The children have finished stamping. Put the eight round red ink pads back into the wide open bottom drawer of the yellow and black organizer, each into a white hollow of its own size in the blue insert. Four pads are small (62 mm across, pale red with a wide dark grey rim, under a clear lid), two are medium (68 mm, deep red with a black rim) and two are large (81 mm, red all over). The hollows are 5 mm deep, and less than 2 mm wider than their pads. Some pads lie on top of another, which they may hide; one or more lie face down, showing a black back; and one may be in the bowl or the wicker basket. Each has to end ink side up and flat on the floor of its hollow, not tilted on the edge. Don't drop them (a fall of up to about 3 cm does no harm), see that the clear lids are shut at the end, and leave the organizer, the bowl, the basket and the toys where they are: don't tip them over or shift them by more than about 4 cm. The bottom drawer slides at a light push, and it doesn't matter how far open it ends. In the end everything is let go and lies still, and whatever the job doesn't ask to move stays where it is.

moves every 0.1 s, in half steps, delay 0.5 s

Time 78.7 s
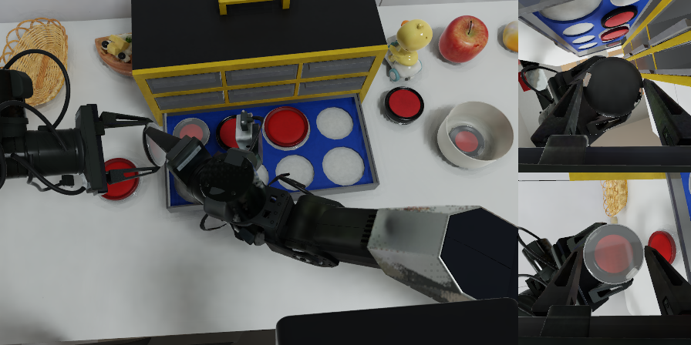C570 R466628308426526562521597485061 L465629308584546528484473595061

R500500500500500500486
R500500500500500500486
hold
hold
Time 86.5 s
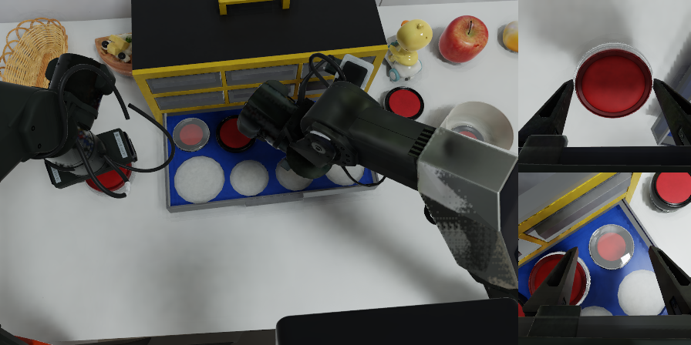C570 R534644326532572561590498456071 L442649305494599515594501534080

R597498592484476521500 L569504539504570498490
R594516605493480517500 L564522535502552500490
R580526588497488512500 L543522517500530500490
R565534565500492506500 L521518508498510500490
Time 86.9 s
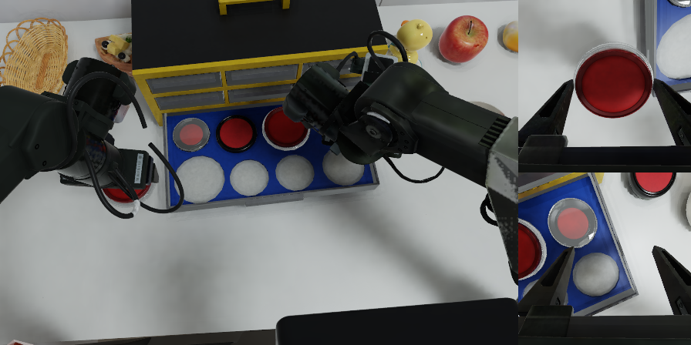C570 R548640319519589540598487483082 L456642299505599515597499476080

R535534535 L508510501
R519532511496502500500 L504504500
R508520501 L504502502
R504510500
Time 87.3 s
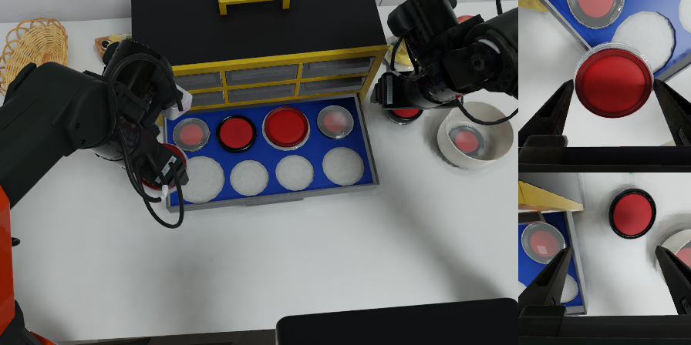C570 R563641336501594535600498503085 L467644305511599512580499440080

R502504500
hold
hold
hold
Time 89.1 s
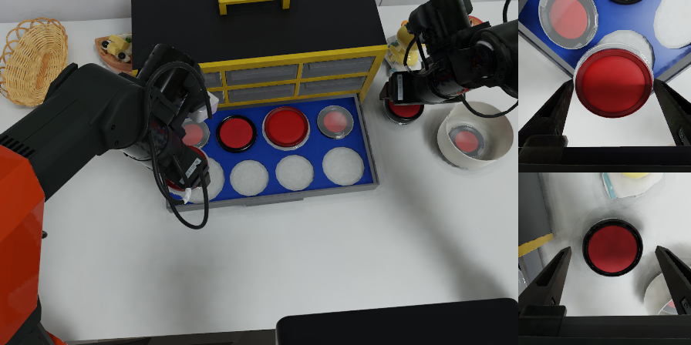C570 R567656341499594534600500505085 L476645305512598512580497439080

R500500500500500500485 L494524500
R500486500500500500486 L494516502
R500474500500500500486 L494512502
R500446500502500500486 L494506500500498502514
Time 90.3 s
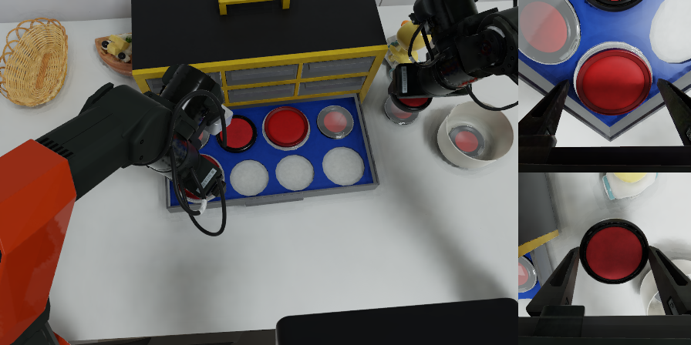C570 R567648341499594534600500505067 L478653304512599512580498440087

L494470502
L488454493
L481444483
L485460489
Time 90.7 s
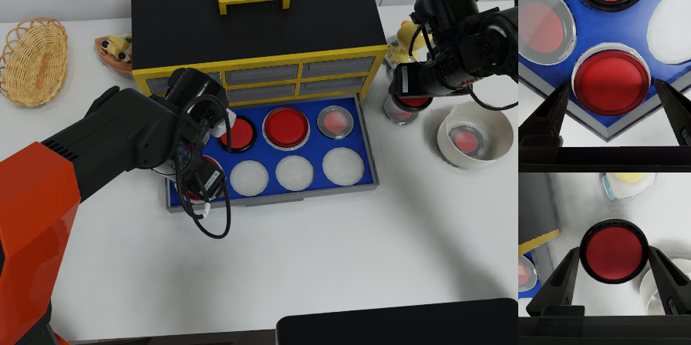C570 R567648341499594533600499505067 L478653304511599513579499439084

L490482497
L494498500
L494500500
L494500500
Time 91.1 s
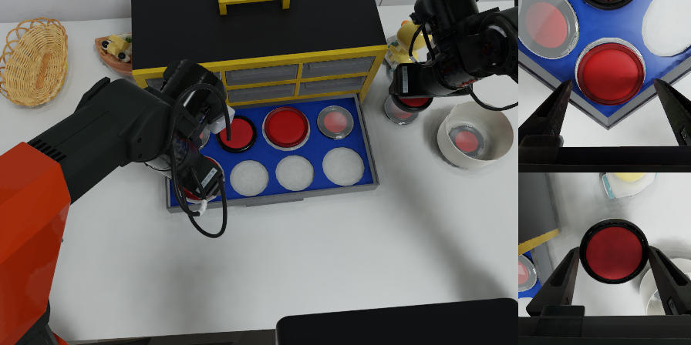C570 R567648341499594533600499505067 L477647302511599512579499439084

L494500500
L496500500
hold
hold
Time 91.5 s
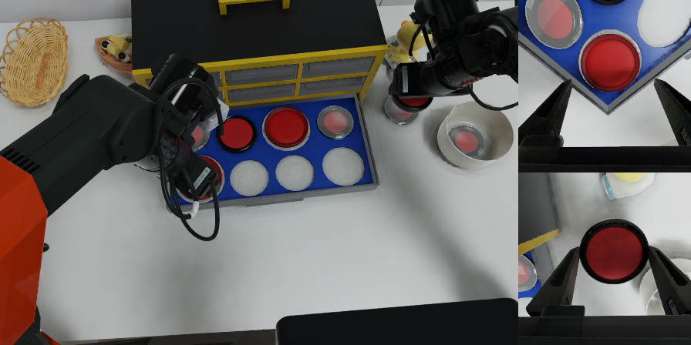C570 R567648341499594533600499505067 L476644302512598514579499439084

hold
R484482479498484500490 L476480494
R467466457498468500490 L453462490
R444456424500444502490 L415454482
R431456399502426502490 L390454472
R429468380504420504490 L375460460
R429478378506422504490 L377464459500494500500
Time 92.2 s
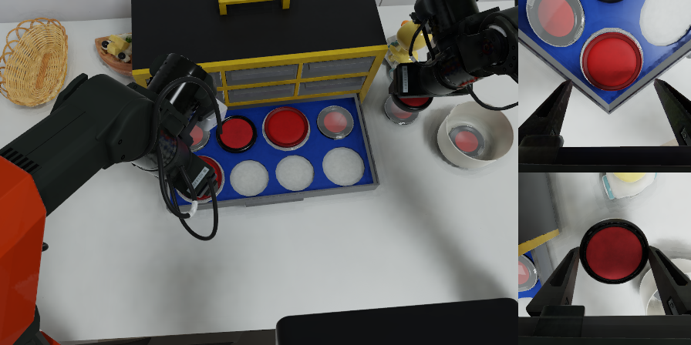C570 R566647338498595531599499512067 L473643301511599511579499438084

R439500409506446504490 L398474464500494500500
R444520444504468504490 L420482470500494498500
R464524471502484502490 L457492483
R479520484498494500490 L484498493
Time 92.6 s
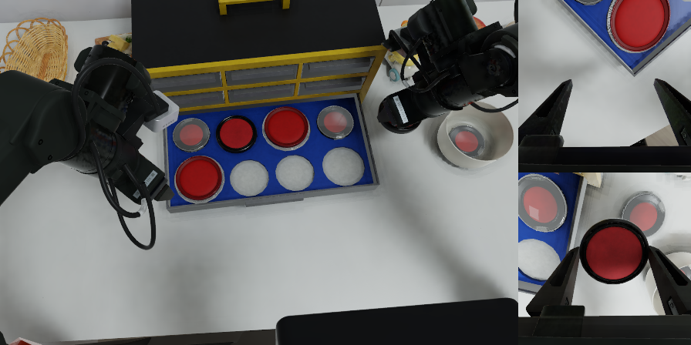C570 R555643323484595526585500553067 L455635296512599512578499437084

R492510493
R496506498
R498504500
R498504500
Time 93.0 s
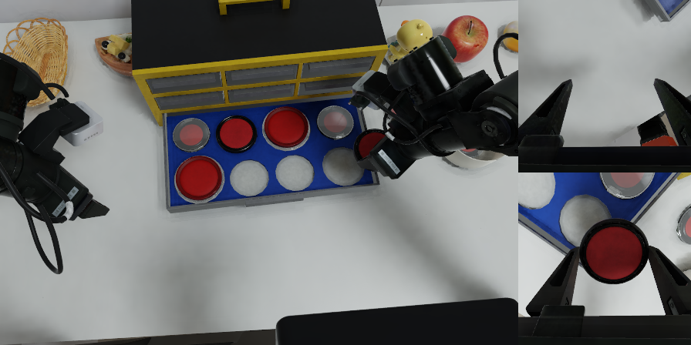C570 R545644311475594524568499573068 L439631291512598513580498440084

R498504498
R498504498
hold
hold
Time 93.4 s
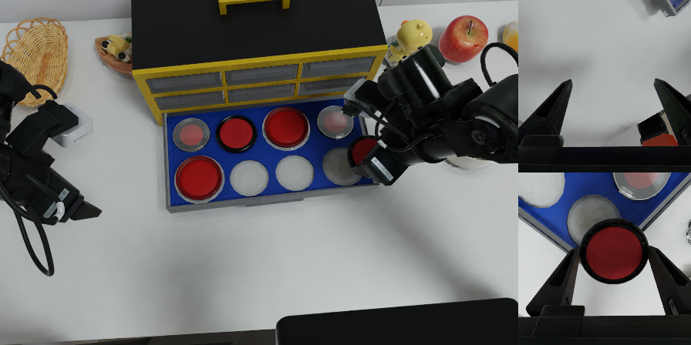C570 R544645310475594523567500574068 L439631290512599512580498440084

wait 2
R488500501
R476500500
R466504501
R462506501
R472522500
R484536501
R496538502
R502536498
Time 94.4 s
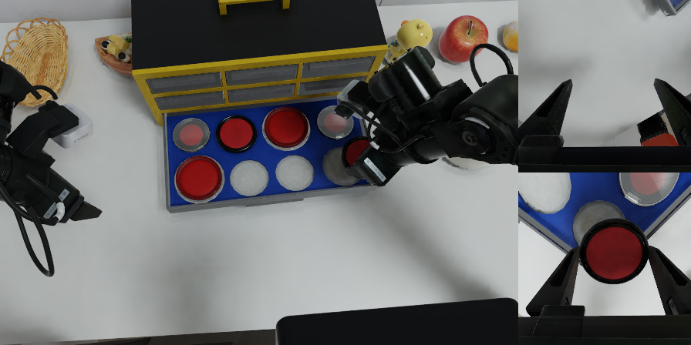C570 R540645310475594523568500574068 L439631290512599512580498440084

R502522498
R502514498
R502506500502500500514
R502502500500500500505
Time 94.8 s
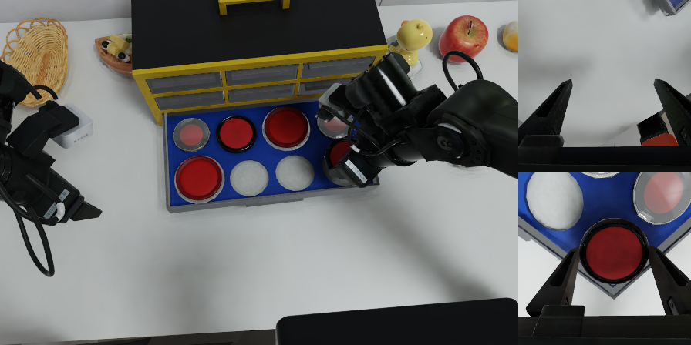C570 R536650311474594523567500574068 L439631290512599512580498440084

hold
hold
hold
hold
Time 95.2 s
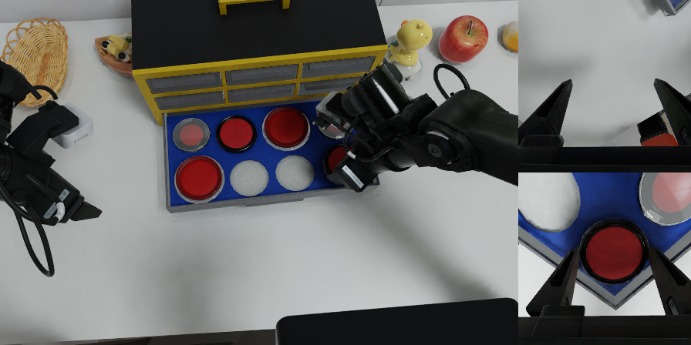C570 R536653310474594523567500574070 L439631290512599512580498440084

hold
R496498496
R491498491
R492498493
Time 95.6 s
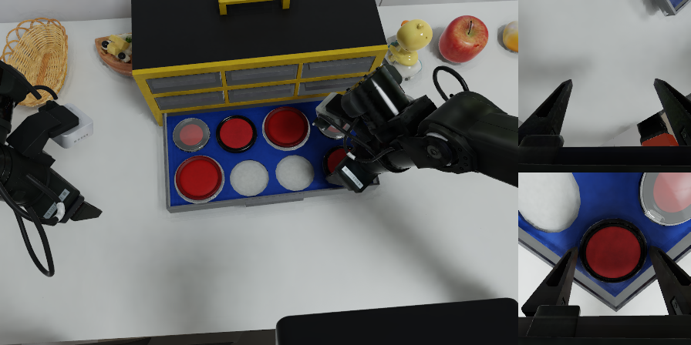C570 R536653310475594523567500574072 L439631290512599512580498440084

R494496496
R502496502
R505494508
R505480508
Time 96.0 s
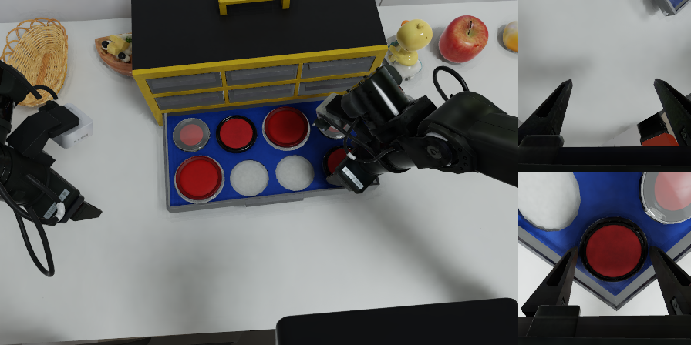C570 R536654310475594522568501574072 L439631290512599512580498440084

R502468506
R508452495
R517444487
R513458491
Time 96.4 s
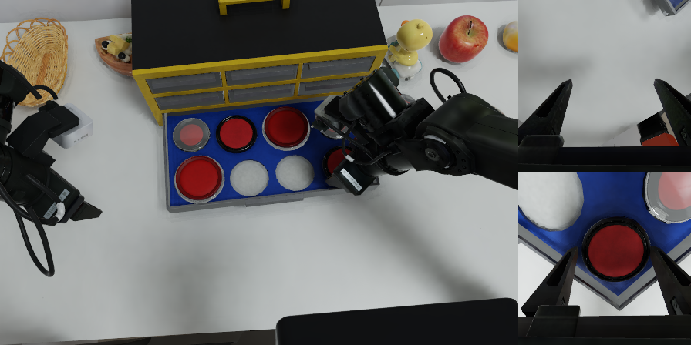C570 R536653309475594522567500574072 L439631290512599512580498440084

R502472500506500504500
R500488502
R500494502
R500496502
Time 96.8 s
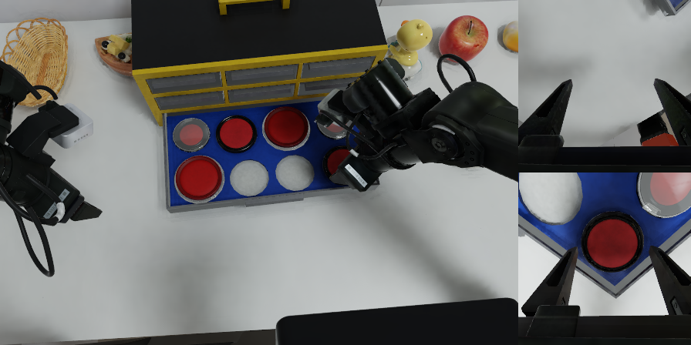C570 R538648308477595520567500574072 L439631290512599512580498440084

R500496502
hold
R517488509504520498500
R535478519506538498500
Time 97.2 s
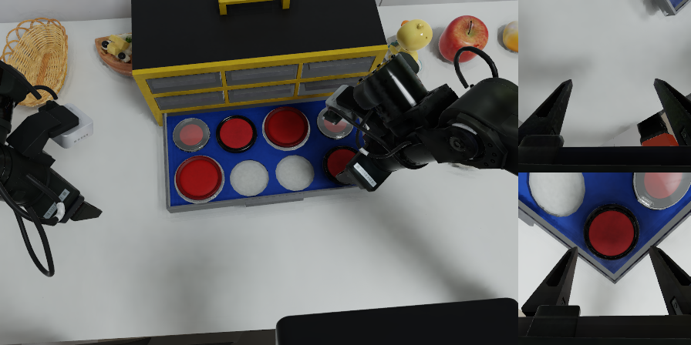C570 R539645308477594523569500572072 L439631290512599512580498440084

R556480530512560499506
R569488541516576501507
R574500562520580504517
R572508582522580504513
R571522600522574506507
R568534611520570506500
R559548591514556503500
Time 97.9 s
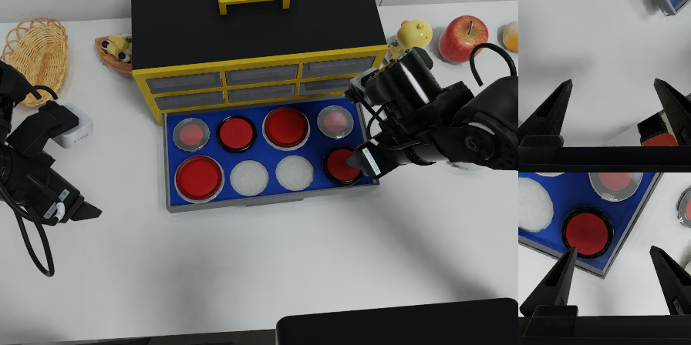C570 R549642316491591539594495534081 L439631290512599512580498440084

R547556568508540501500
R526550532500520498500
R511542511496506496500
R504526500
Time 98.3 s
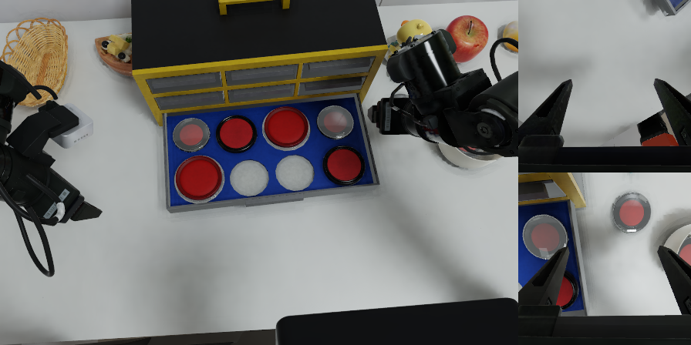C570 R561642332508584554599499487091 L439631290512599512580498440084

R502514500
R502508500
R502508500
R502506500
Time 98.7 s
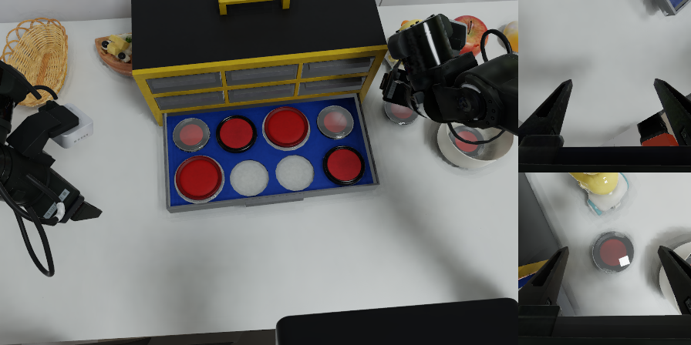C570 R567648341516581556596501471091 L439631290512599512580498440084

R502506500
R502506500
R500504498
hold
hold
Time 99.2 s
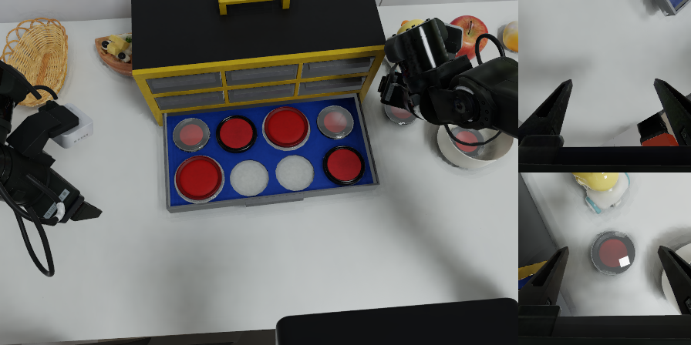C570 R567649341517581556596500471091 L439631290512599512580498440084

hold
R500522498500500500488
R502546496500500500488
R502554494498500500493
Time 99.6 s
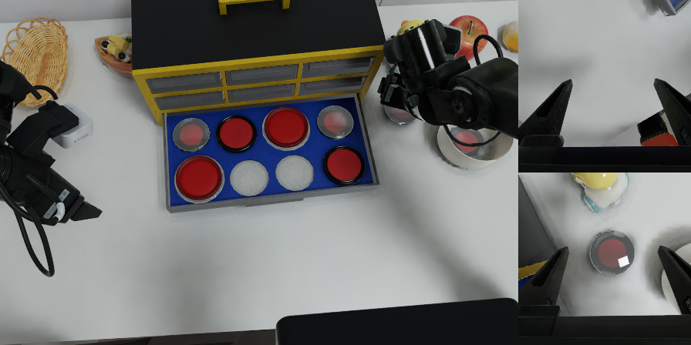C570 R567650341517582555596500471091 L439631290512599512580498440084

R502548494
R500532498498500500494
R500520498498500500495
R500508500500500500483
R500504500500500502485
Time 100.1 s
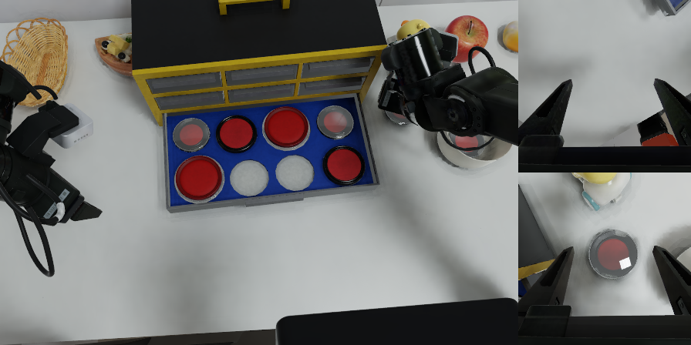C570 R567656340517581556596500471080 L439631290512599512580498440084

R498500502500500502492
R500500502
hold
hold
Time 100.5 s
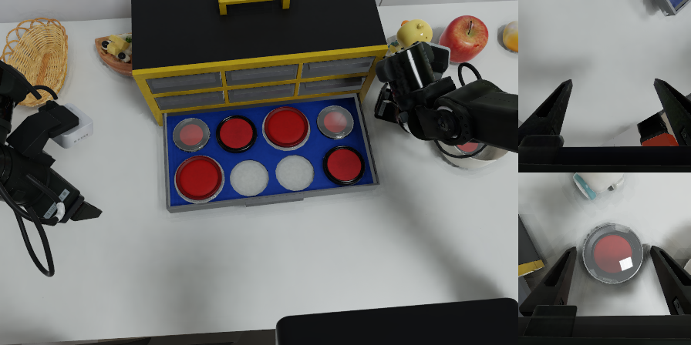C570 R567660340517582555596499471065 L439631290512599512580498440084

R500500500500500500485
R500500500500500500485
R500500500500500500486
R500500500500500500486
R500500500500500500486
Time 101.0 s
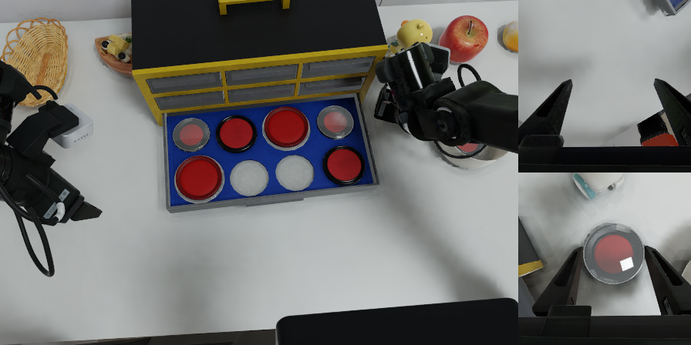C570 R567660340517582555596500470061 L439631290512599512580498440084

R500486500
R500474500
R498446502
R496420504
R496436506
R496464506506500502490
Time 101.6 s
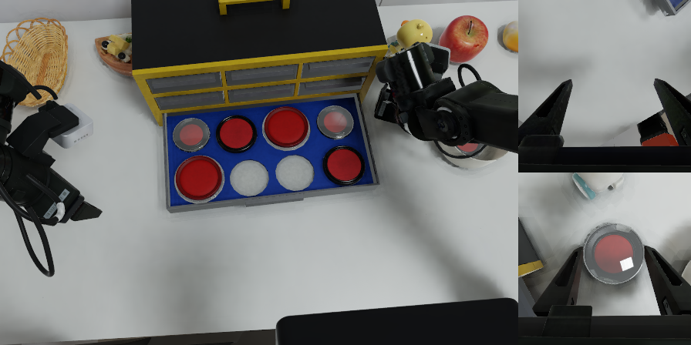C570 R568660340518582554596499470061 L439631290512599512580498440084

R498486500
R498492500
R498494500
R498494500
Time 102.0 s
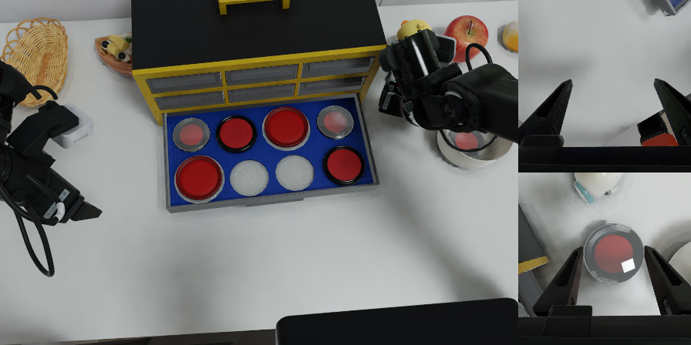C570 R568652340518583554595498470061 L439631290512599512580498440084

R498496500
hold
hold
R473484484500490500490
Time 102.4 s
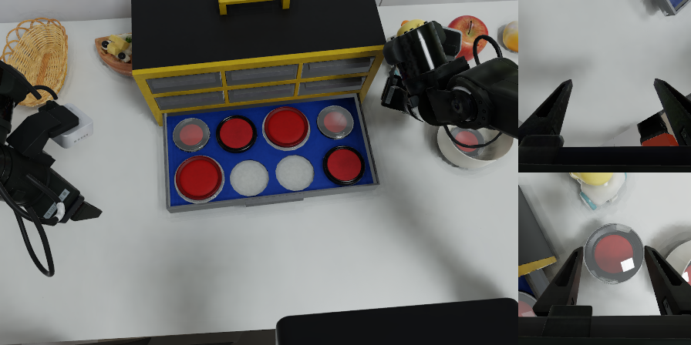C570 R568651340518582554595499470061 L439631290512599512580498440084

R446470466500482500490
R411462437502468502490
R390464415502458502490
R383470403502452502490
R383476397500448502490
R377482406500444502490
R370484416502442502490
R363494431502442500490
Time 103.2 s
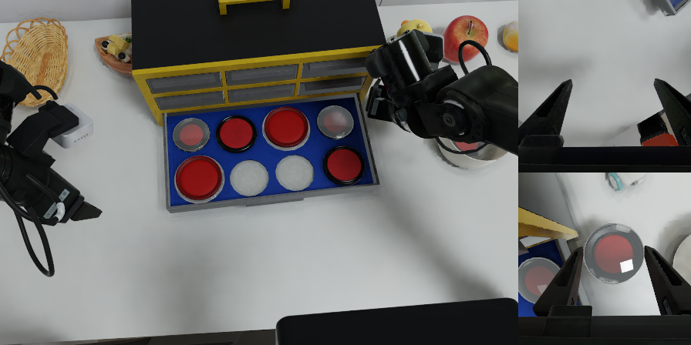C570 R551645329506582556600499490061 L439631290512599512580498440084

R356500445502444502490
R377518459500456500490
R402534469500468498490
R443538480498482496490
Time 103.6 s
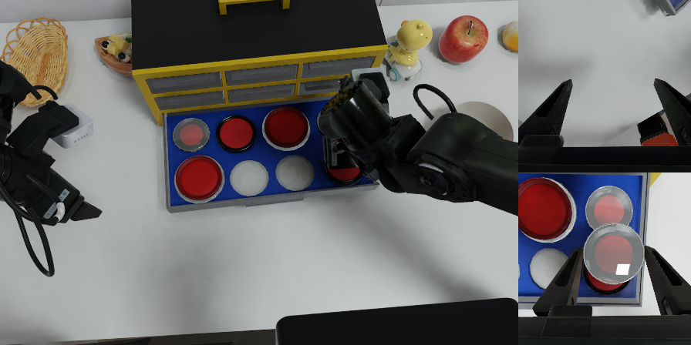C570 R531643314488583555598499522061 L439631290512599512580498440084

R473534486496492496490
R492520493
R496508496
R496504498
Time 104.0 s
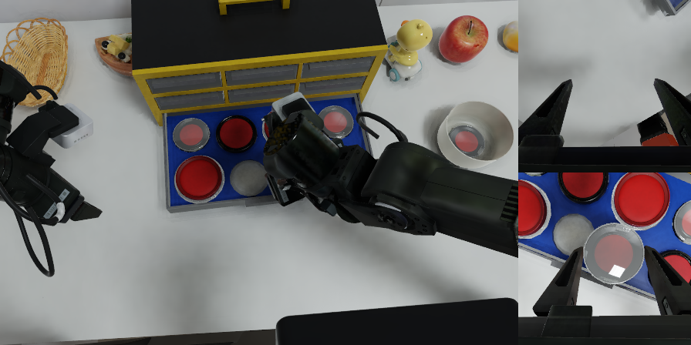C570 R508641306470581551586501551061 L439631290512599512580498440084

R496504498
R498504498
hold
hold
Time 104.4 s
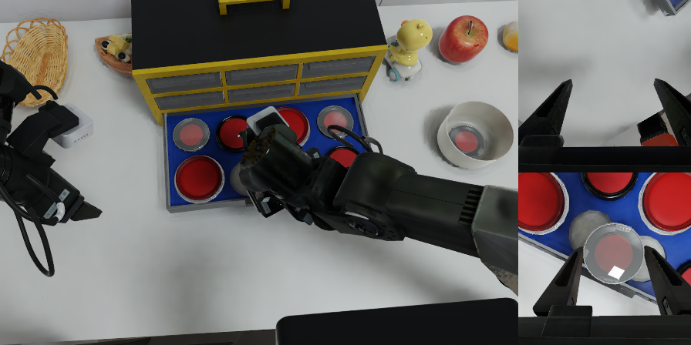C570 R505645304470582549585500553061 L439631290512599512580498440084

hold
hold
R488504503
R476508504
R465520505
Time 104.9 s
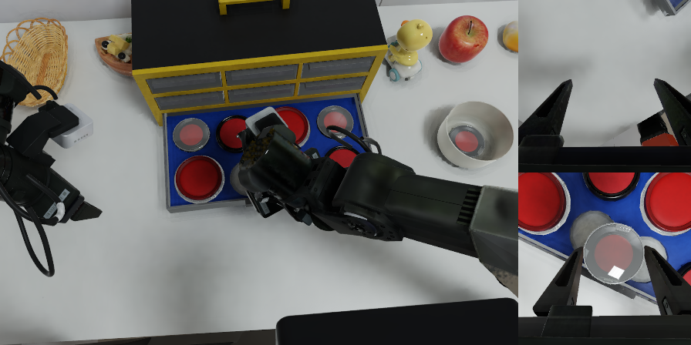C570 R505645304469582548584500553061 L439631290512599512580498440084

R463528505
R474534504
R484536503
R494530504
R500522502
R504516500
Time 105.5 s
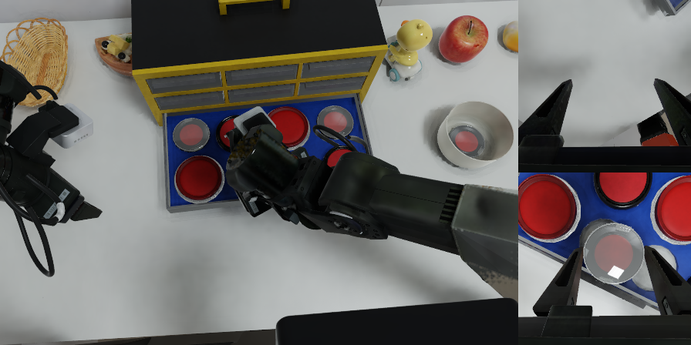C570 R499647305468581548584501554061 L439631290512599512580498440084

R504512502
R502506502500502498514
R504504502
R504502502500502498507
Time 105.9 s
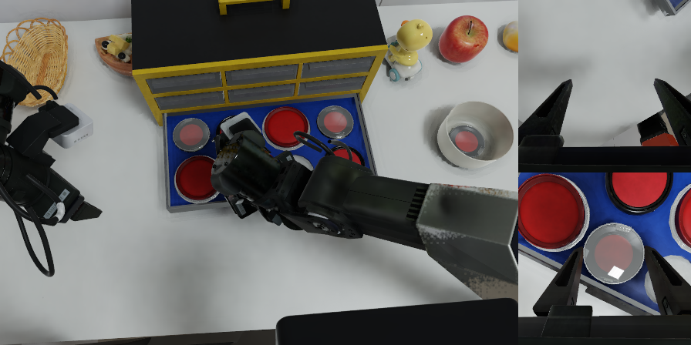C570 R497652305468582548584501555060 L439631290512599512580498440084

R504500502
R504484500
R502468500
R505450492
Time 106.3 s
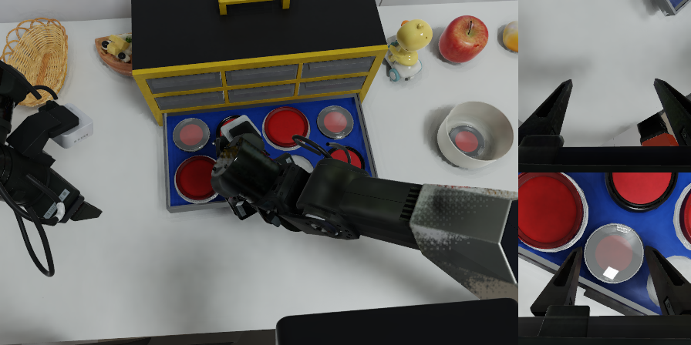C570 R497653305469582548584500555072 L439631290512599512580498440084

R509440481
R507456484
R500470494504498504500
R502488500
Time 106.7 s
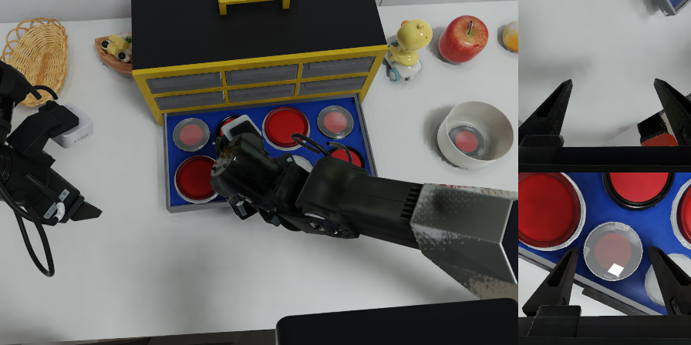C570 R497651305470583547584499554071 L439631290512599512580498440084

R502494500
R502496500
R502496500
R502496500
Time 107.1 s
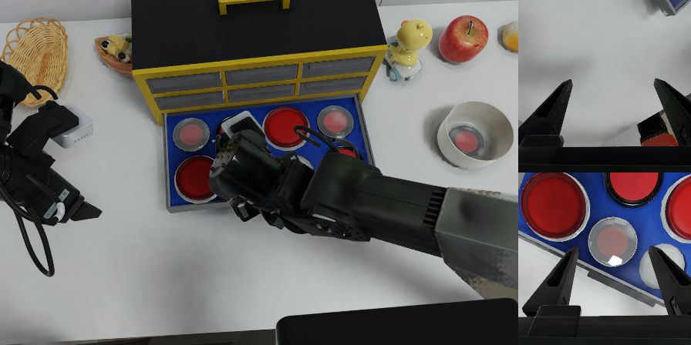C570 R498645303470583548584499554071 L439631290512599512580498440084

hold
hold
hold
hold
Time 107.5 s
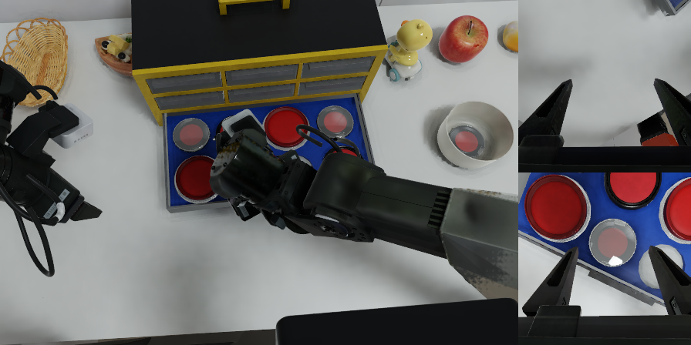C570 R498644303470582548584499554071 L439631290512599512580498440084

R497522512
R492542525
R496552520
R501558512
R502544502
R502528502
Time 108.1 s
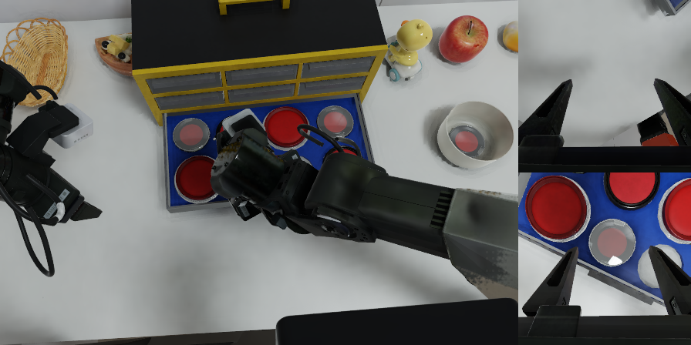C570 R498644303469582549584499555071 L439631290512599512580498440084

R492514495
R485508489
R487506491
R492504495
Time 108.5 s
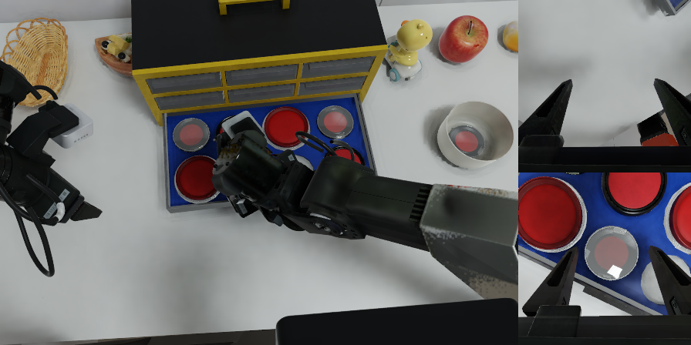C570 R497652305469581549584499554071 L439631290512599512580498440084

R506502506
R513498513
R509484511
R506472506
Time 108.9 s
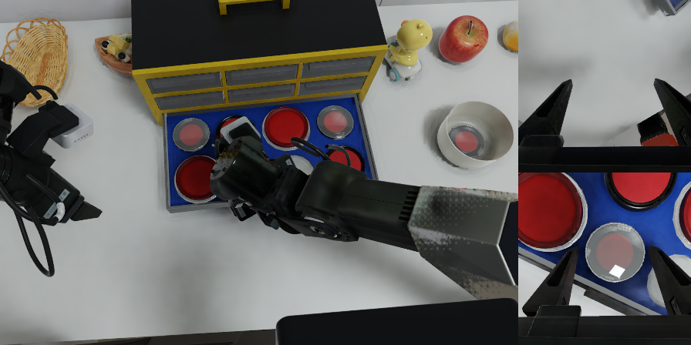C570 R496653304469582549584499555071 L439631290512599512580498440084

R505454490
R507440481
R505456484
R498474494
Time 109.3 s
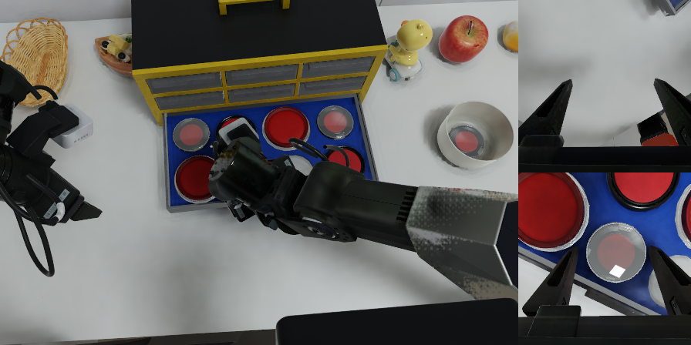C570 R498653305471583548584498554071 L439631290512599512580498440084

R498490500
R498496500
hold
hold
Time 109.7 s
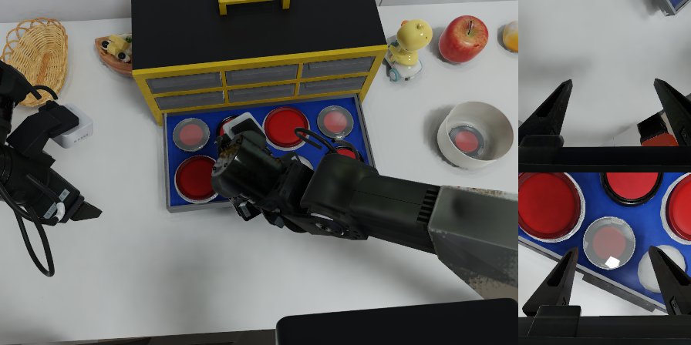C570 R499646303471583548584498555071 L439631290512599512580498440084

hold
hold
hold
R529490514498500496500
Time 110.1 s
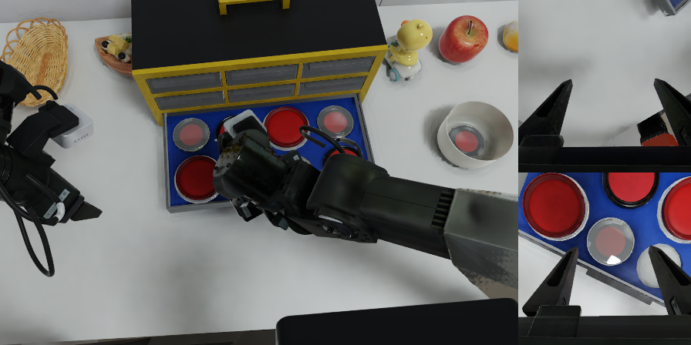C570 R499645303470582548584499554071 L439631290512599512580498440084

R556480526497502490500
R599480544493504485500
R622478553491504483500
R643482551489506483500
R647488543487508485500
R652490536485508487500
R652490536485508487500
